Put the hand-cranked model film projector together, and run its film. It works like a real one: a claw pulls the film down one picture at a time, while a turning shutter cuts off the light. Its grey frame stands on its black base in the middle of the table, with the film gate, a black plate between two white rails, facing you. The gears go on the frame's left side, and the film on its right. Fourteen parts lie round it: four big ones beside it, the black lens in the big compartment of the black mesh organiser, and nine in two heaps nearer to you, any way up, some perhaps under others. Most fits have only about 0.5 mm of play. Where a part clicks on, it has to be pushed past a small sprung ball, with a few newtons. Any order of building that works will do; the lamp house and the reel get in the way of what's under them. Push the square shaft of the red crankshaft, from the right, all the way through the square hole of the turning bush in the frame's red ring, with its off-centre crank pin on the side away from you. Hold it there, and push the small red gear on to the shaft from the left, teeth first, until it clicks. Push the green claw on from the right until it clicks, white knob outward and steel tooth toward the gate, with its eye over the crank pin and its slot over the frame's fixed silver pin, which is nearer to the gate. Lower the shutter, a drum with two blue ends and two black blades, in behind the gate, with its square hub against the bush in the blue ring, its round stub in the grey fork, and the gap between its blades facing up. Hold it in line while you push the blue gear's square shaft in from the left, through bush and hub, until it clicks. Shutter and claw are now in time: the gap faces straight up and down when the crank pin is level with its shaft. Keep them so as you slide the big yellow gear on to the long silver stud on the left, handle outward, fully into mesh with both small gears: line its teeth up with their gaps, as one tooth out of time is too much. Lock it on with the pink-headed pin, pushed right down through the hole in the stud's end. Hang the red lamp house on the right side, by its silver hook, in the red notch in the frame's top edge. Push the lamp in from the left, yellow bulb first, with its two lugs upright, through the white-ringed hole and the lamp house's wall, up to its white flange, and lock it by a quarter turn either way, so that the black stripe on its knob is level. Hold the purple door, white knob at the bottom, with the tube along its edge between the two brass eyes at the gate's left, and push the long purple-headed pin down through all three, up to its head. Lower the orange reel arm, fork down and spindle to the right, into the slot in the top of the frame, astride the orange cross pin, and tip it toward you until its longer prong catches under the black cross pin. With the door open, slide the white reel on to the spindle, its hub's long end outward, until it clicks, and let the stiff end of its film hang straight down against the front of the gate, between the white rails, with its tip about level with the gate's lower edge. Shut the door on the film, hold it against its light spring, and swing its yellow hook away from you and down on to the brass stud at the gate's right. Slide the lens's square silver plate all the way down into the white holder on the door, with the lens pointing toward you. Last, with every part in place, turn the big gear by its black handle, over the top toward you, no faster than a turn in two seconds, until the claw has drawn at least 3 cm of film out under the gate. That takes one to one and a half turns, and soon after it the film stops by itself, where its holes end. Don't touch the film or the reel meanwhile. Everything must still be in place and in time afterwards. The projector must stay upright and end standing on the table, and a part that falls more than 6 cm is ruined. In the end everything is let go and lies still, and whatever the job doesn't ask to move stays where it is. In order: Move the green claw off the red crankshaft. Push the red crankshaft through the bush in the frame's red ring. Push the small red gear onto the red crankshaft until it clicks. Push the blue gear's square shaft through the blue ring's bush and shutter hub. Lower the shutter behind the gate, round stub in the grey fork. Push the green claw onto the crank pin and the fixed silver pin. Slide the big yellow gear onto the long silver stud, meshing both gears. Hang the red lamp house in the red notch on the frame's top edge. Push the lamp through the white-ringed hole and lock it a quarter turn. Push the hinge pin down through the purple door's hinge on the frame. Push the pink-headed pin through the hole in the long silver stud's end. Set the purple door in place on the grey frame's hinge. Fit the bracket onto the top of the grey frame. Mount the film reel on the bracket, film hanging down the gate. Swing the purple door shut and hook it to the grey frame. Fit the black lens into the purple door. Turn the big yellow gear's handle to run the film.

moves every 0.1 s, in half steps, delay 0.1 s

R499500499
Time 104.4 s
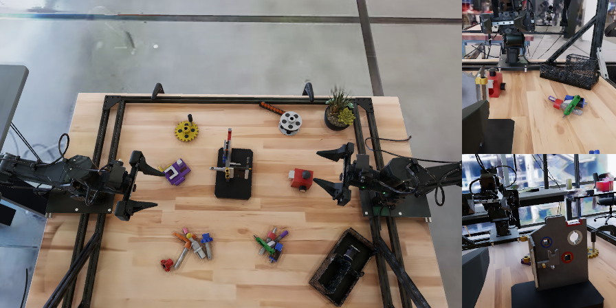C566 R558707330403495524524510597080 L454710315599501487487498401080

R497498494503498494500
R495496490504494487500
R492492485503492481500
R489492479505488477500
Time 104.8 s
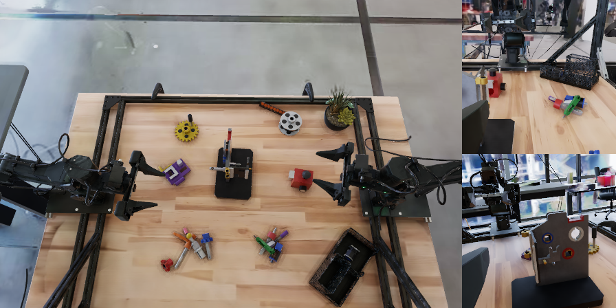C566 R557707329402502521521506597080 L454710315599501487487498401080

R486492474506486473500
R483492471507484469500
R480494463507482463500
R476494461507482460500
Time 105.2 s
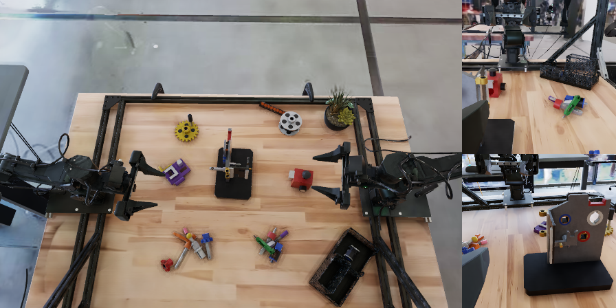C566 R554706323403523512512498599080 L454710315599501487487498401080

R473496456508478459500
R473500456508478456500
R472506450507478454500
R472512450508478453500
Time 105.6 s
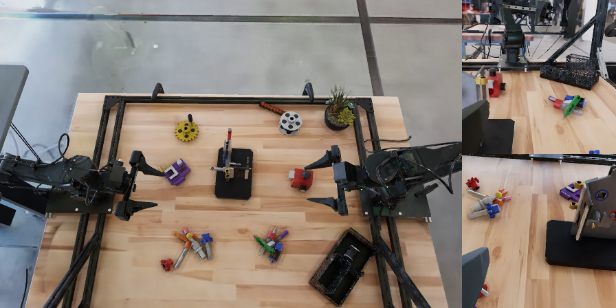C566 R549706314414551500495491600080 L454710315599501487487498401080

R472514450508478453500
R472516450505480453500
R475520447505480456500
R477524449505482456500
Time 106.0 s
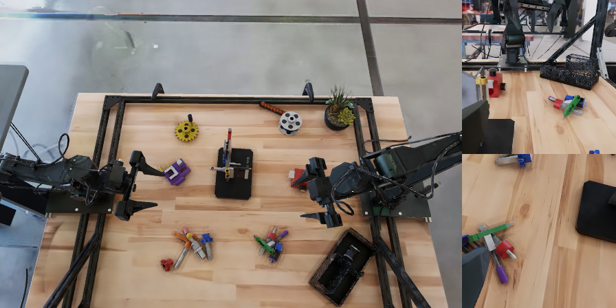C566 R544711305434575494480490598080 L454710315599501487487498401080

R480526451505484459500
R484526455504484460500
R488526459503486464500
R489524465504488469500
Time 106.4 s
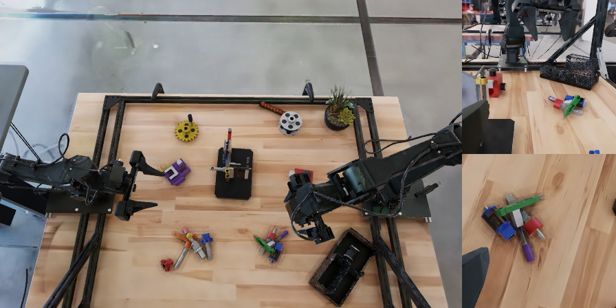C566 R540717295462592490466496594080 L454710315599501487487498401080

R492524471503490473500
R495518473502492477500
R496514480501494484500
R498508490501498493500
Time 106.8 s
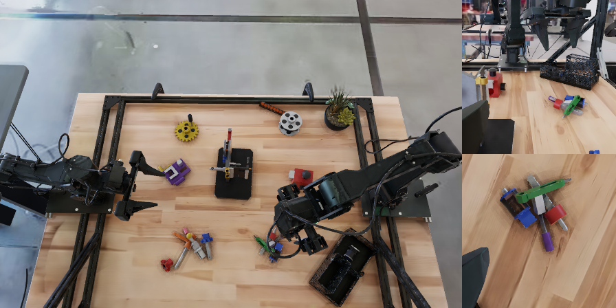C566 R539721290478597491461500592080 L454710315599501487487498401080

R500502497
hold
hold
hold
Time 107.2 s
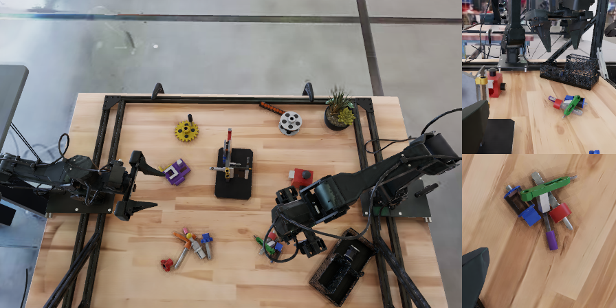C566 R539722290479597491461500592080 L454710315599501487487498401080

hold
L501498490503504514460
L503498479505510529460
L503496473509512535472
L503496473509512535491
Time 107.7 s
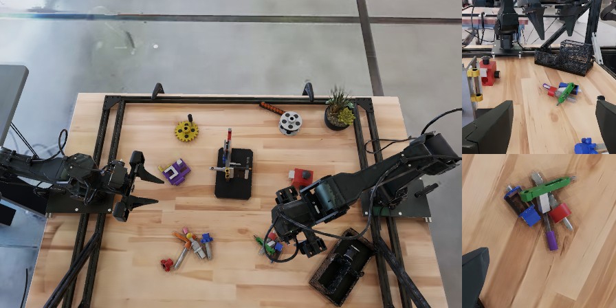C566 R539722290479597491461500592080 L454710313598513483483498401045

L504494472509512535500
L506494473510510534500
L509498470510512534500
L509502470511512535500
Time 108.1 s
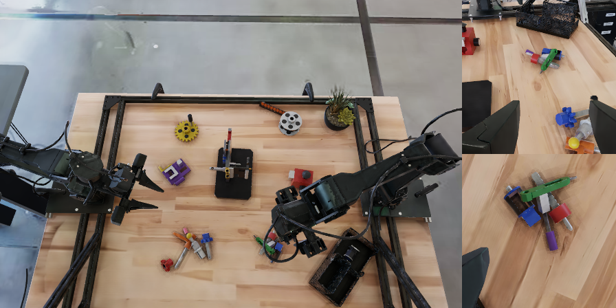C566 R539722290479597491461500592080 L455709307588540476474499403041

L510504468511510535500
L510506466513512536500
L511508467513512536500
L511510467514512535500
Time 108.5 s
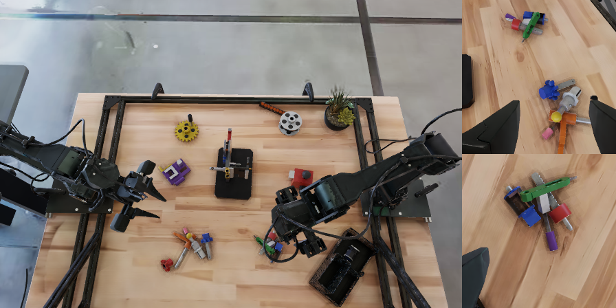C566 R539722290479597491461500592080 L457711300573564474467500406041

L510514463514512535500
L508514464514510535500
L508518464516512533500
L510518463517512535500
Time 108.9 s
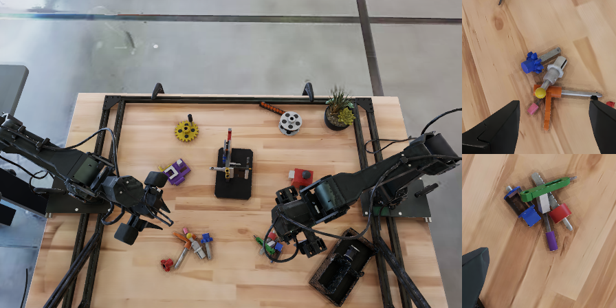C566 R539722290479597491461500592080 L458713294555580476460500408041

L506520464517512532500
L504518469514510526500
L503516476511506521500
L502512480509506517500
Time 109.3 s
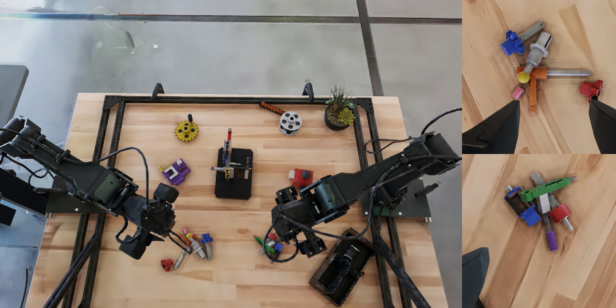C566 R539722290479597491461500592080 L459717287536591482454501411041

L501510487508504512500
L500508489505504510500
L501508490503502508500
L500508492505502507500
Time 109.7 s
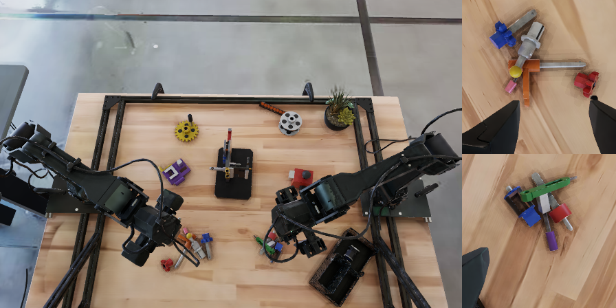C566 R539722290479597491461500592080 L459719285528595485451500413041

L501506493505502507500
L501506493505502507500
L500506492505504507500
L500504497
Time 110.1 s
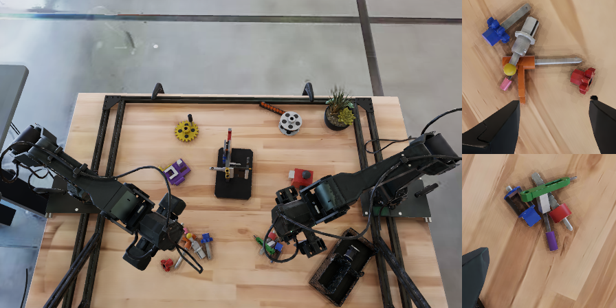C566 R539722290479597491461500592080 L459720283522597487450500414041

hold
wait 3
L501500499
L500504497501506501500
L500506497503512500500
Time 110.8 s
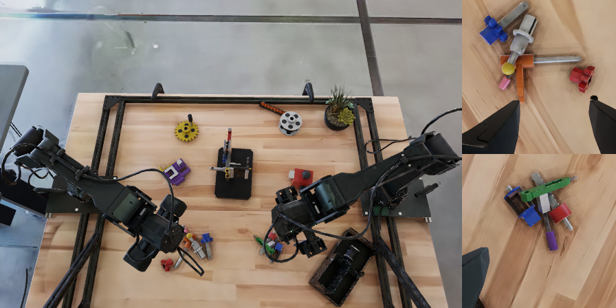C566 R539722290479597491461500592080 L459721283521597488449501414041

L498510496504520501500
L498514493507526501500
L498516490507534501500
L498518490507538501500
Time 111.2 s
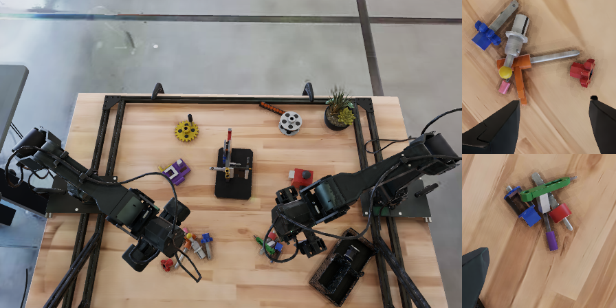C566 R539722290479597491461500592080 L459723281518598488434503425041

L498522490509542502500
L497524489509546502500
L498524487509550502500
L497526486509554502500
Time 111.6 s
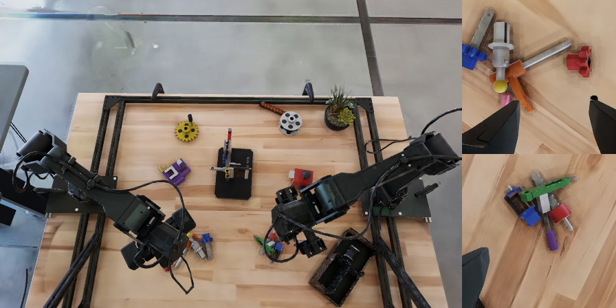C566 R539722290479597491461500592080 L458727280512598488416504446041

L497526486507556501500
L495528487506556503500
L495530487506558503500
L495530487506560503500
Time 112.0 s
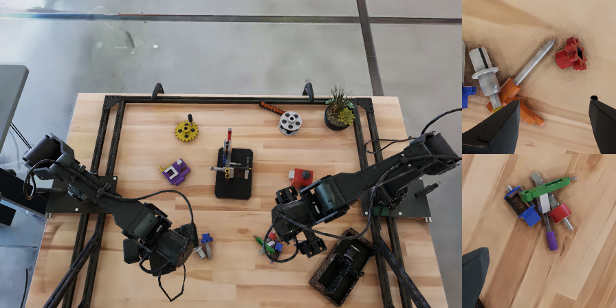C566 R539722290479597491461500592080 L457732277505599488402503482041

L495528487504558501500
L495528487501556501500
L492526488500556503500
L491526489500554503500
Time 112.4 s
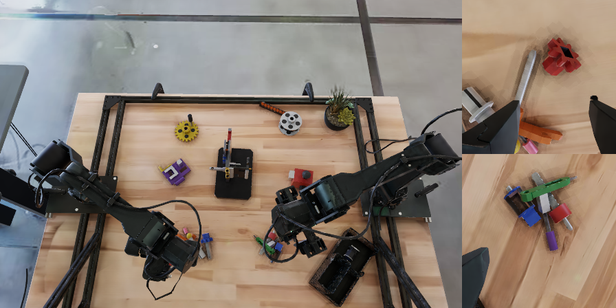C566 R539722290479597491461500592080 L456739275497599488404500527041

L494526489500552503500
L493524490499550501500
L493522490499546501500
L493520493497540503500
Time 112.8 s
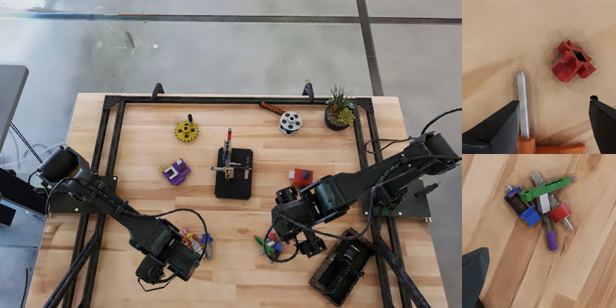C566 R539722290479597491461500592080 L454743273491599488416499555041

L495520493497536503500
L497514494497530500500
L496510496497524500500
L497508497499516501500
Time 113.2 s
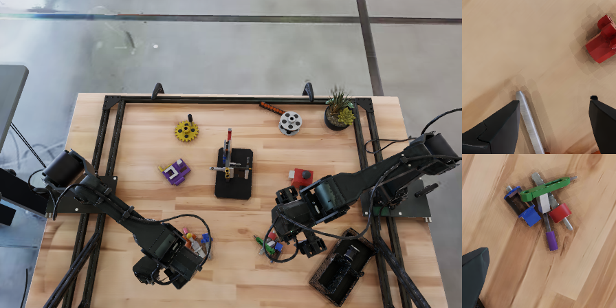C566 R539722290479597491461500592080 L453746272486598488432499573041

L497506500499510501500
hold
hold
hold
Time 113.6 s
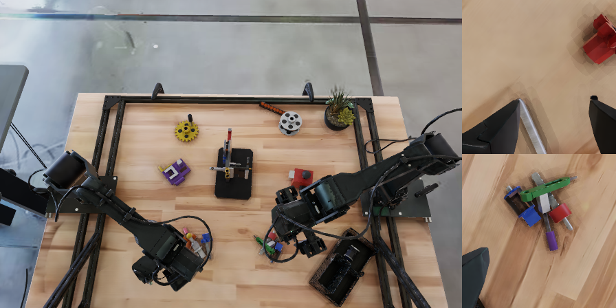C566 R539722290479597491461500592080 L453747272485598488436499577041

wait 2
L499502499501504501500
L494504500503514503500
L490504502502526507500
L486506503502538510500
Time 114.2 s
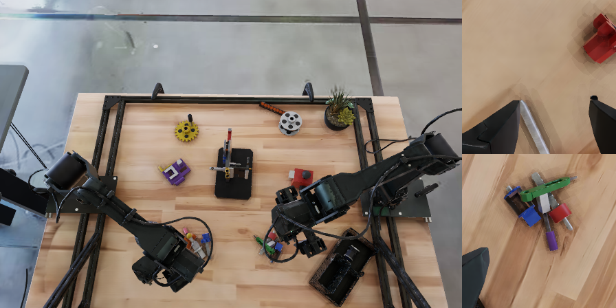C566 R539722290479597491461500592080 L452747272482598490443498582041

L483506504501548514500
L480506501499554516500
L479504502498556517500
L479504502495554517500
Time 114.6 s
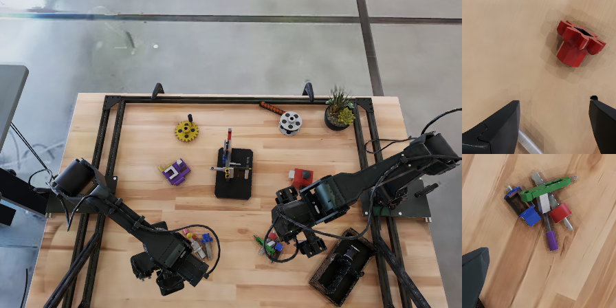C566 R539722290479597491461500592080 L449748272471595496470495595041

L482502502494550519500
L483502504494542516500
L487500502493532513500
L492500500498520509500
